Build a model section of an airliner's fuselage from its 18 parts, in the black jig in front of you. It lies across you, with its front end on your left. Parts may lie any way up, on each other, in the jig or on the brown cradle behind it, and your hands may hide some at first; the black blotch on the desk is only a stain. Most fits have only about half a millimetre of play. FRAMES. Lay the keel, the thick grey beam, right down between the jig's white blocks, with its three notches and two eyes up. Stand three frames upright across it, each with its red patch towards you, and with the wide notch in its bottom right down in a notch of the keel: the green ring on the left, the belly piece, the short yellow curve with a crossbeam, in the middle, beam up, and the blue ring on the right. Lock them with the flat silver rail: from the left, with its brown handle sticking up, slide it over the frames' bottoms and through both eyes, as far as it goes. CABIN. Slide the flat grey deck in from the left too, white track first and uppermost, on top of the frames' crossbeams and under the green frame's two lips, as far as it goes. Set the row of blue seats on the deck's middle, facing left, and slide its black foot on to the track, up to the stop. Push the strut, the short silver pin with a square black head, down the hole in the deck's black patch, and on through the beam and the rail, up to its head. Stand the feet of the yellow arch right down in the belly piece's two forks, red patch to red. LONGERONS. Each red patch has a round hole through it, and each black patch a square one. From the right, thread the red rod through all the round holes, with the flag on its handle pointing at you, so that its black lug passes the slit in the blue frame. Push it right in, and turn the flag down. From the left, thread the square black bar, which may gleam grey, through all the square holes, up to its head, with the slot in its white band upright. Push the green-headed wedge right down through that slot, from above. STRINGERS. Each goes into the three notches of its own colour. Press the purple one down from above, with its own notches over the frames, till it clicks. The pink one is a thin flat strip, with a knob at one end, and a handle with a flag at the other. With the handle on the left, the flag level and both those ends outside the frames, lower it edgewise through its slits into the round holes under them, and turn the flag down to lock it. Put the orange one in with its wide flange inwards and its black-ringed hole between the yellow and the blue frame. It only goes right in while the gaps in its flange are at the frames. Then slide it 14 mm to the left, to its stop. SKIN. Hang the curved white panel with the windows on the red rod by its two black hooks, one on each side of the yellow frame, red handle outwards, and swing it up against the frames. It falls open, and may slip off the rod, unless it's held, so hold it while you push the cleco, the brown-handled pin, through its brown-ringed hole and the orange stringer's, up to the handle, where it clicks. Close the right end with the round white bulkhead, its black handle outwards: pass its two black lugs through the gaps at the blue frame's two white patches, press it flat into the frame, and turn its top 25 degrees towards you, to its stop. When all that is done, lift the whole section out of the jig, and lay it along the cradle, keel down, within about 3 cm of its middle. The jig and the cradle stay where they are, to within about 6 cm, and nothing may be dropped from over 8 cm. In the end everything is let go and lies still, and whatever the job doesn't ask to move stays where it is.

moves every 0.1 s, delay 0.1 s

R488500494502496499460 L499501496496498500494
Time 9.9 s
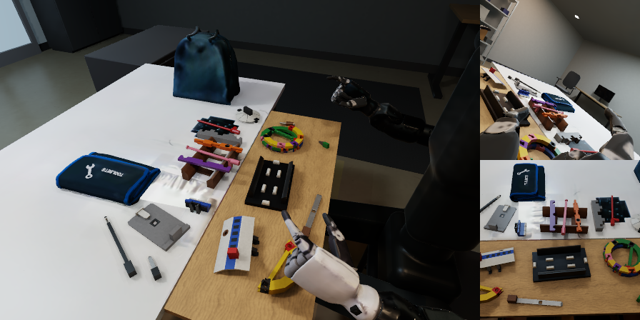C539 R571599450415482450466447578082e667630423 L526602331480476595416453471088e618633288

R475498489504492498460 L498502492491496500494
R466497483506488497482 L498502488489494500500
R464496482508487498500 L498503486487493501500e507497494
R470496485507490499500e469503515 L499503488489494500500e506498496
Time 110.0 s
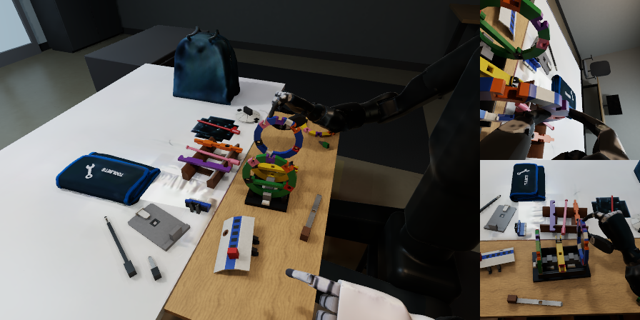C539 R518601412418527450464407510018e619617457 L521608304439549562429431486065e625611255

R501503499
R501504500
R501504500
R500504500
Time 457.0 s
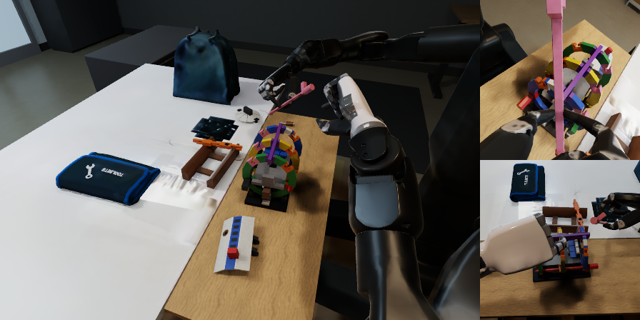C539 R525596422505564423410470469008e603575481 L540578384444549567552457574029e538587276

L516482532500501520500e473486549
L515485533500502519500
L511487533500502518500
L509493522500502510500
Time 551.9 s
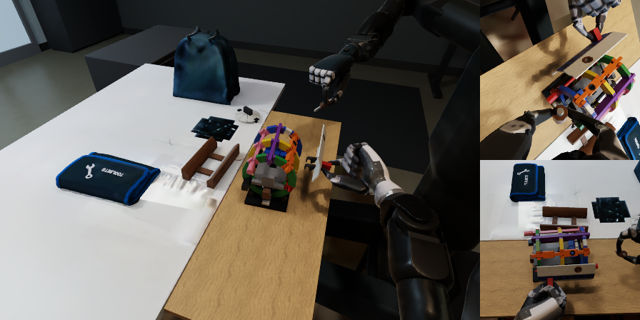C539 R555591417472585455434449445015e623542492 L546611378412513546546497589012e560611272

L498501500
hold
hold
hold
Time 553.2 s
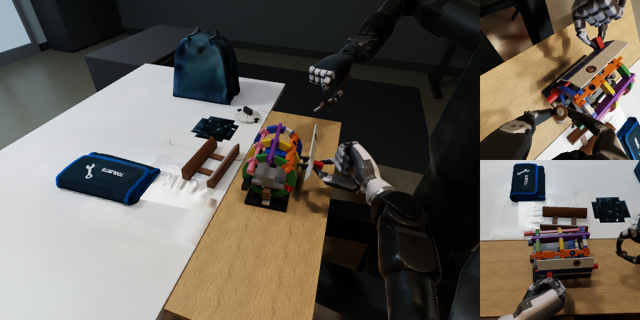C539 R555591417472585455434449445015e623542492 L541612379411514544544497590012e555608274

L494500502
L494501502500499500492e492495504
L494500502e491495505
L497499502
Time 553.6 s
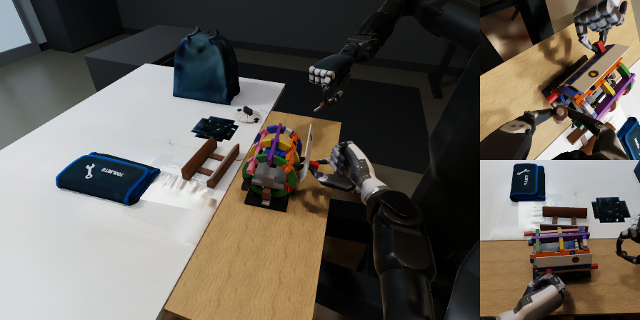C539 R555591417472585455434449445015e623542492 L539612379411514543543497590012e553607274

hold
hold
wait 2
L500502499
L499503498
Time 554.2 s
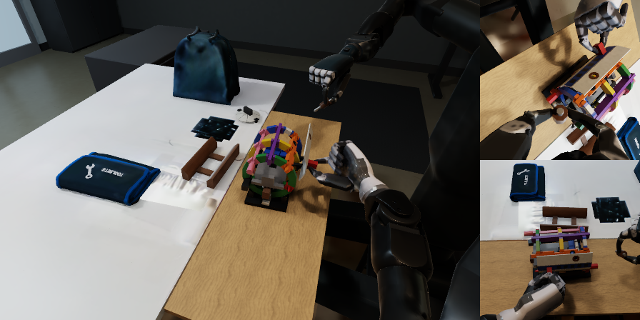C539 R555591417472585455434449445015e623542492 L538612380411514543543497590012e552606275

L499503498499499500492
L499502498
L501502500
L502503501
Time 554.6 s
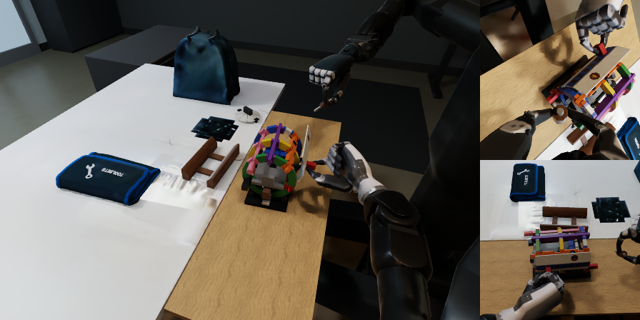C539 R555591417472585455434449445015e623542492 L538612379410514542542497591012e552606274

L502504501
L502505501e498499500
L501505500e498498500
L501505501
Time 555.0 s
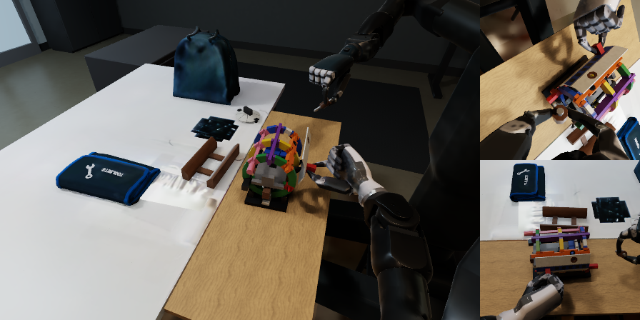C539 R555591417472585455434449445015e623542492 L538614379410515541541497591012e552606274

L501505501
L501506500
L500507500
L501507501
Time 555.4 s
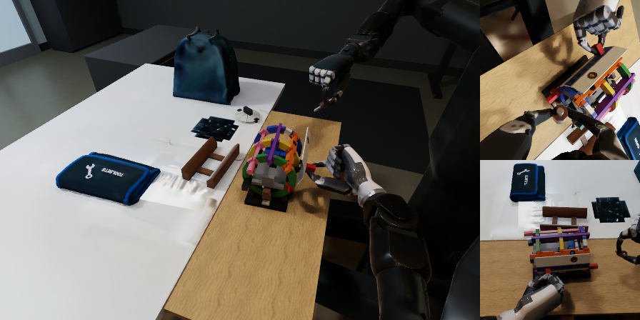C539 R555591417472585455434449445015e623542492 L537614379410514541541497591012e552606275

L501508500
L501509500
L500500500500500500492
hold
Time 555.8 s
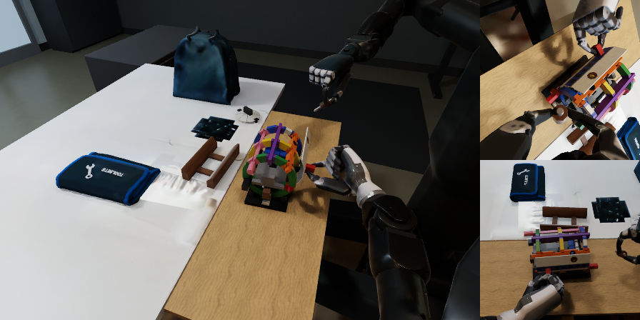C539 R555591417472585455434449445015e623542492 L537614379410513542541496591012e552606274

hold
L501502501
L501499501
L500496501
L500496500
L500495500
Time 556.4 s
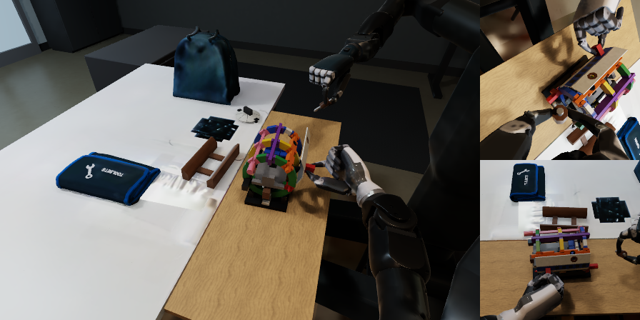C539 R555591417472585455434449445015e623542492 L537614379410514541541497591012e552606275

L501496501
L501496501
L500498500
L500498500
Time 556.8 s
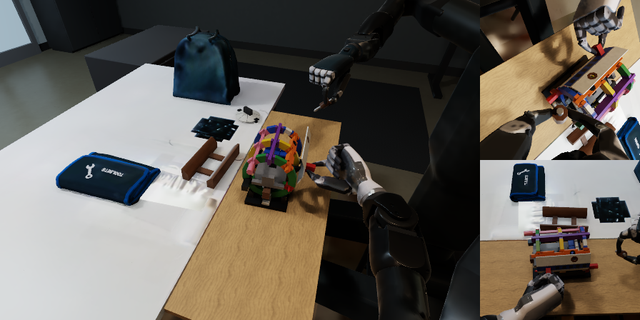C539 R555591417472585455434449445015e623542492 L538614379410514542542497591012e552606275

L501498501
L501498501
L500498500
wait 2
L502500501
L503500502499500499492
L503503502
L503504502
L502505501
L500506500
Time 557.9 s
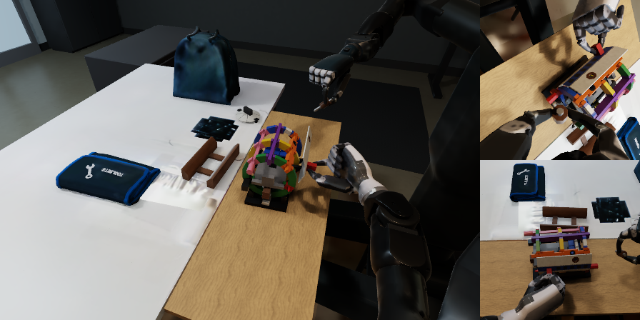C539 R555591417472585455434449445015e623542492 L538614380410514541542498591012e551606275

L500506500
L500506500
L501506500
L501506500
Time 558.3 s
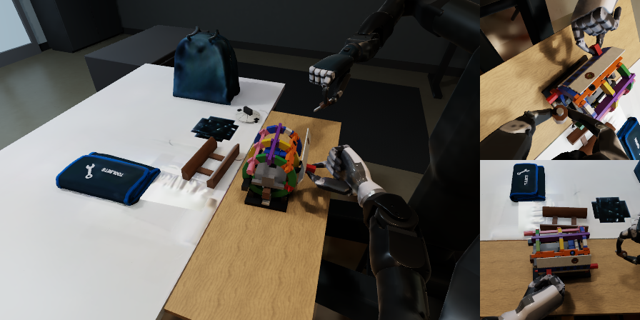C539 R555591417472585455434449445015e623542492 L538615379410514541541498591012e552607275

L501506501
L501506501
L501505501
L501505501e498498500
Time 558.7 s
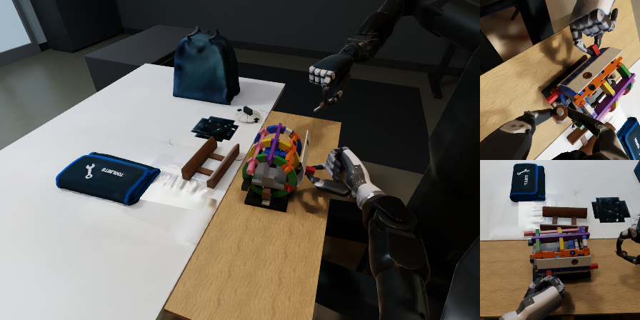C539 R555591417472585455434449445015e623542492 L538617380410514541541498591012e553607275

L501505500e498498500
L501506500
L500507500
L501507500
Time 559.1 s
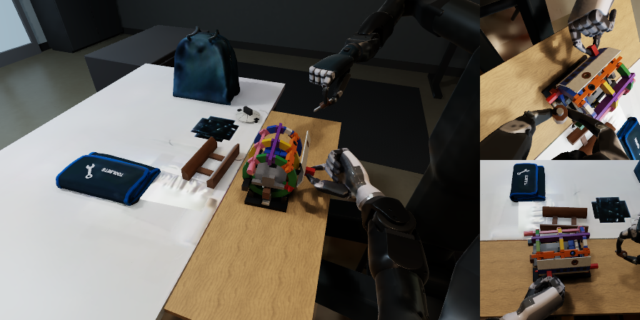C539 R555591417472585455434449445015e623542492 L538618380410514541541497591012e552607275

L501507500
L501506500
L501505500
L501505500
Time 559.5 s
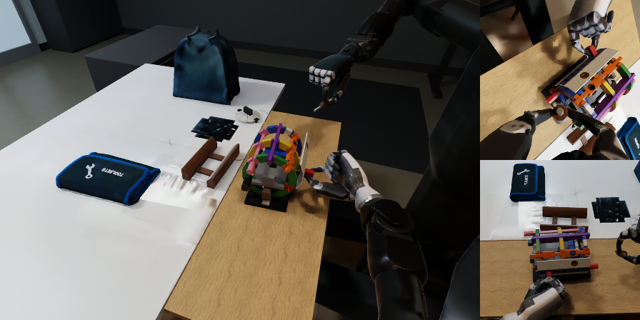C539 R555591417472585455434449445015e623542492 L537619380410514541541497591012e553607275

L501504500
L501504500
L501504500
L501504500
L501504500
L501503500
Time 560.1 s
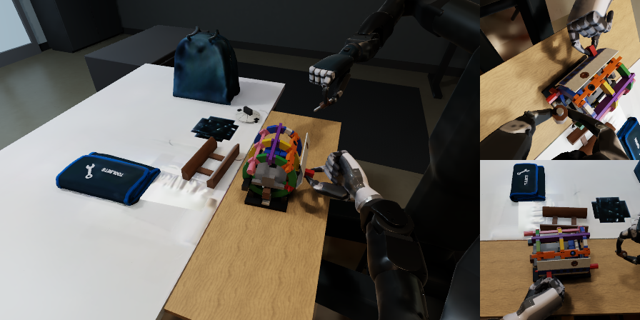C539 R555591417472585455434449445015e623542492 L538619380410513541541497591012e553607275

L500500500
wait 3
L499498500499500498492
L497496500499499496492
L497495500498499495492
L497494500498500495492
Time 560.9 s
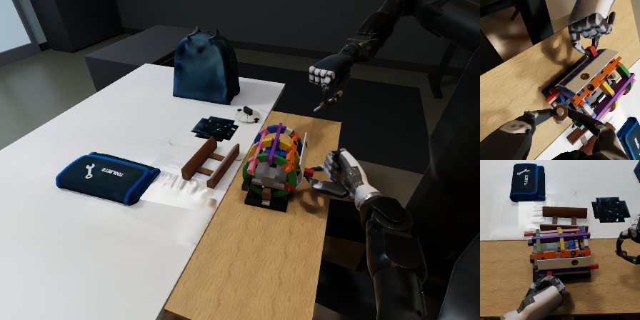C539 R555591417472585455434449445015e623542492 L537618380411519540540496591012e551606276

L497494501499500495492
L497495500499500495492
L497495500499500495492
L497494501499500495492
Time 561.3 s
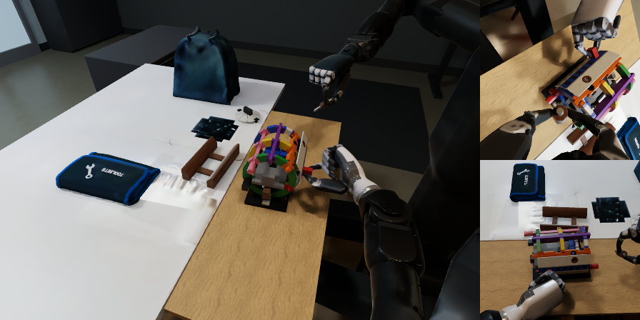C539 R555591417472585455434449445015e623542492 L536618380413528540540495591012e549604277

L497494501499500495492
L497495501499500495492
L497495500498500495492
L497495500498500495492
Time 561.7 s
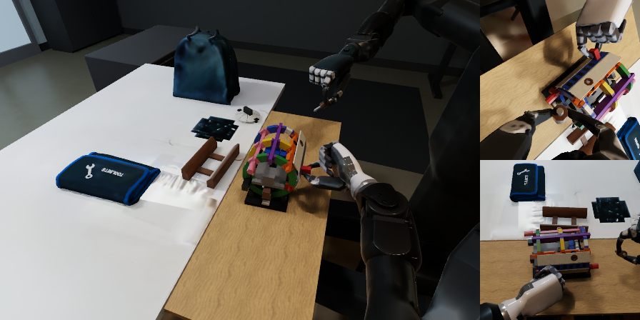C539 R555591417472585455434449445015e623542492 L535617381416537539540493592012e546602277

L497495501499500495492
L497495501499500495492
L497495500499500495492
L496495500498500495492
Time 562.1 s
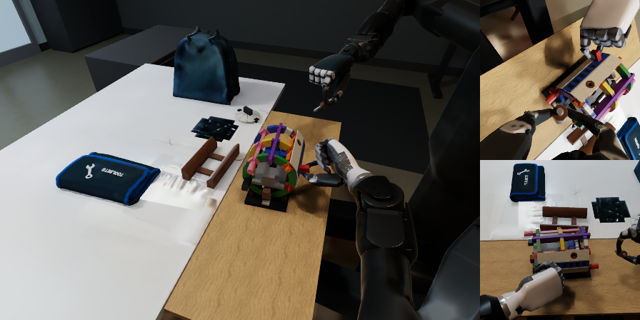C539 R555591417472585455434449445015e623542492 L535617381419544538539492592012e544599278

L497495500498500495492
L497495501499500496492
L497496501499500496492
L496496500499500495492
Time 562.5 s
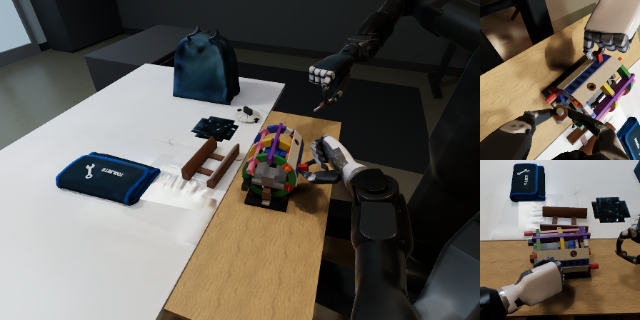C539 R555591417472585455434449445015e623542492 L534616381423552537539491592012e541596279

L497496500499500497492
L498497500
L498498500
L499498500
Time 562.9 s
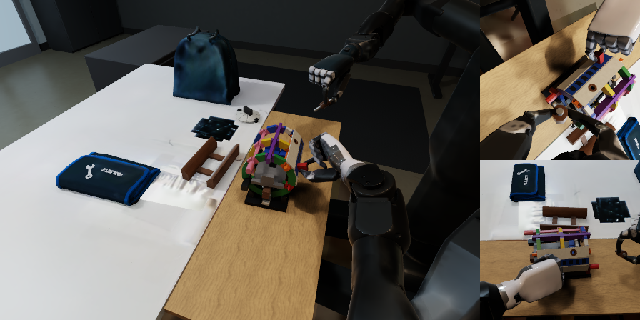C539 R555591417472585455434449445015e621543491 L534616381425555537539491592012e540594279

L499498500
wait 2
R495503489
R491507478
R489509466500499500490
R488509462
R490507465499498501490
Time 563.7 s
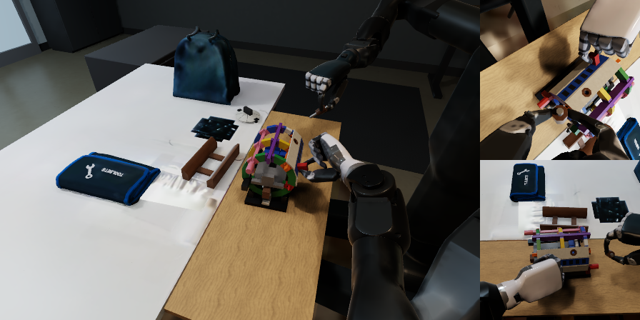C539 R550595409471586457433450445015e613546489 L534616381425555537539491592012e540594279

R492506469
R494505474
R495504478500499500490
R495503483
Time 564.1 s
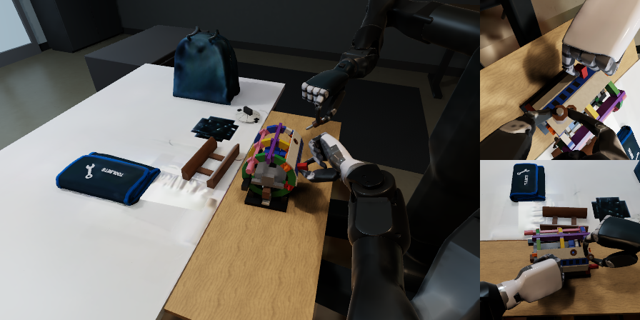C539 R547596400470585457434449445015e603549485 L534616381425555537539491592012e540594279

R496503486e489511493
R498502492e494509497
R498504495
R496506497
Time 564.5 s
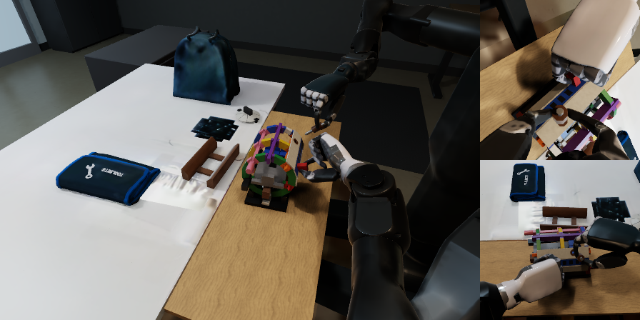C539 R546597396471585456435448444015e599552483 L534616381425555537539491592012e540594279

R494506497
R494506497
R494506497
R496505498
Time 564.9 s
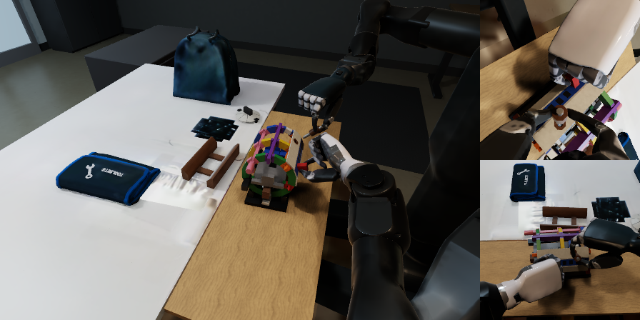C539 R544599394471585456435448444015e597554481 L534616381425555537539491592012e540594279

R498503500
R499502501
R499502501
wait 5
R499501500
R499502500
R499502500
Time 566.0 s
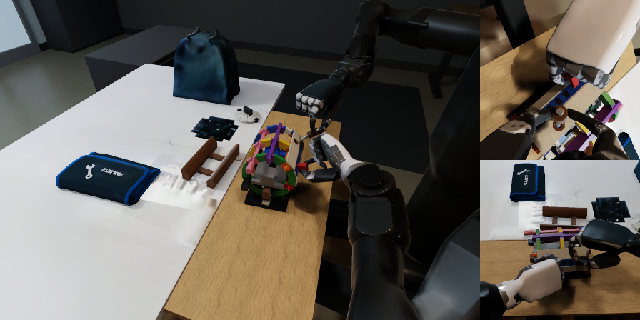C539 R543599394470585456435449445015e597555481 L534616381425555537539491592012e540594279

R498503501
R498503501
R498503501
R499502501
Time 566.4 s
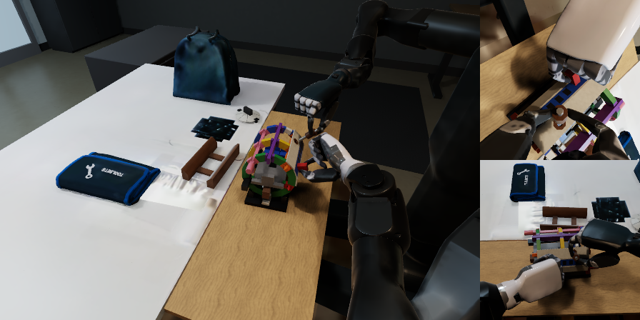C539 R542601395470585457434449445015e596555481 L534616381425555537539491592012e540594279

R498502501
R498502501
R498503500
R498503500
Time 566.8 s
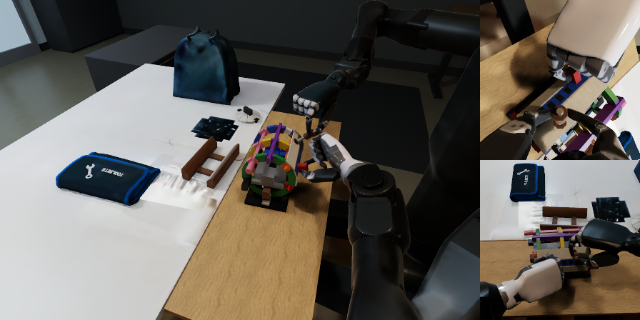C539 R541602395470585457434449445015e596556481 L534616381425555537539491592012e540594279

R498502500
R498502500
R498502500
R499503500
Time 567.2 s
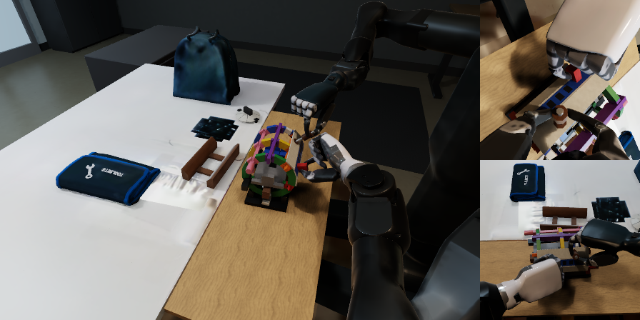C539 R540602396470585457434449445015e596556481 L534616381425555537539491592012e540594279

R498503500
R498503500
R498503500
R500500500
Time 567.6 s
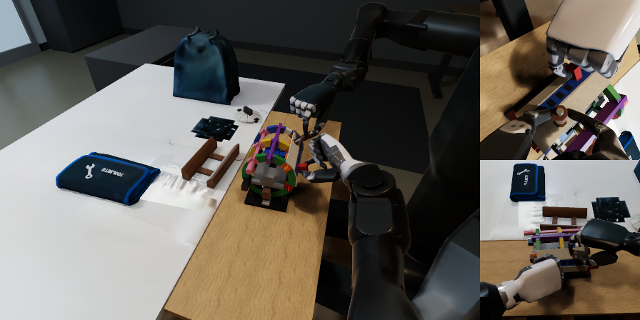C539 R539603396470585456435448445015e596557480 L533616381425555537539491592012e540594279

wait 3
R500500501
R500499502499499500490
R499501501
R499502500
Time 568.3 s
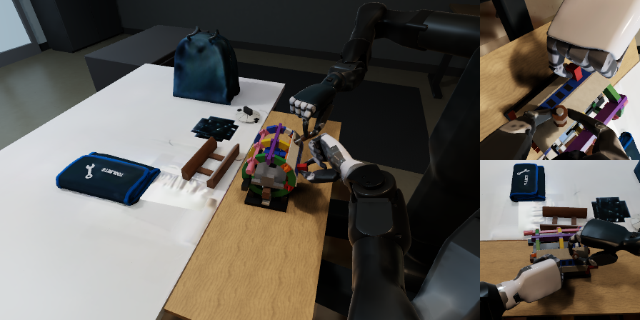C539 R539603396471585456435448444015e596557480 L533616381425555537539492592012e540594279

R498503501
R497504502
R496504502
R500500500
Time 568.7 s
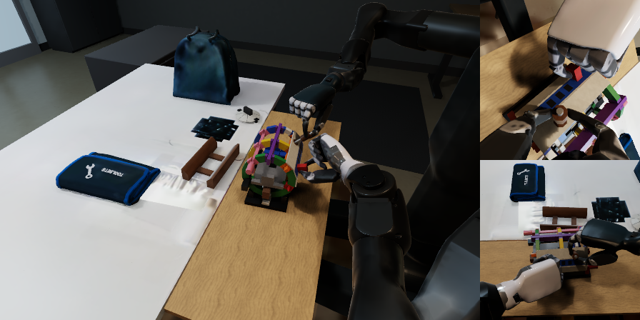C539 R539603396471584455436448444015e596557481 L533616380425555536538492592012e540594279

hold
hold
hold
hold
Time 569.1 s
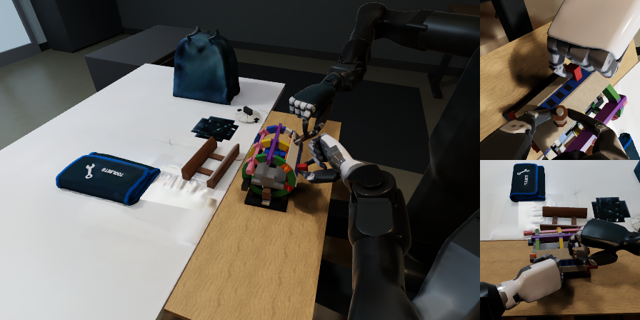C539 R539603396471584455435448444015e596557481 L533616380425555536538492592012e540594279

R500498500500499501490
R500496500
R500497501
R501498500
R501498499
R501498499
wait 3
R500500500
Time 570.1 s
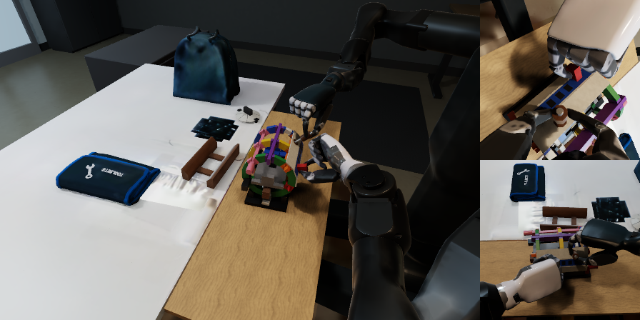C539 R539603396471584455436448444015e596557481 L533616381425555536538492592012e540594279

R500502501
R499503501
R499504501
R497504501
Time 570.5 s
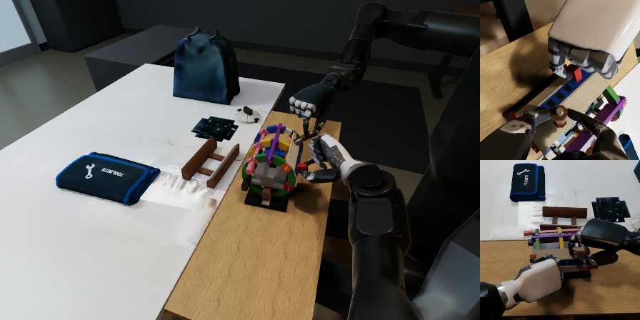C539 R540603396471584455436448443015e596557481 L533616381425555536538492592012e540594279

R496504502
R496505502
R500500500500500500490
R500500500
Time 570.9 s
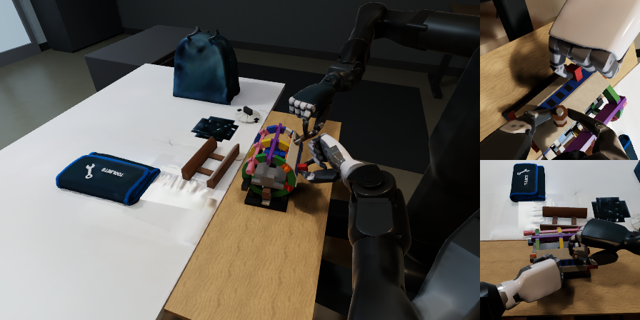C539 R539603396471584454437447443015e596557481 L533616381425555536538492592012e540594279

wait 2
R501499501
R502497501
R503496500
R504495499
R503496499
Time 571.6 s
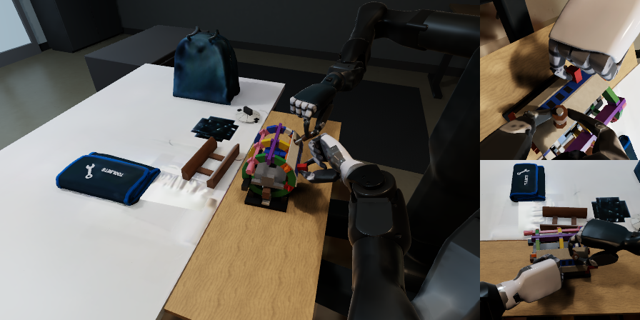C539 R541602395472584454437447443015e596556481 L533616381425555537539491592012e540594279

R501498501
R499499502
hold
hold
